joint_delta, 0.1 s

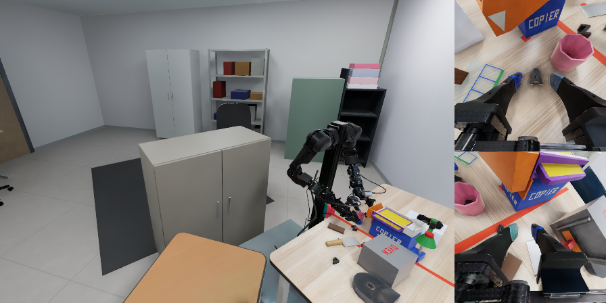R joints -22 12 -13 92 -31 21 -1, 240 -51 75, 67 47 -57, 72 -60 35, 23. L joints 13 -40 41 70 -22 -7 -21, 197 142 15, 65 -50 -57, -61 -79 0, 52. Camera 590 -1112 843, -76 52 -39, 56 83 0

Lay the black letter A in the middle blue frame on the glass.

R496455518512556548422501 L500500500500500500500501
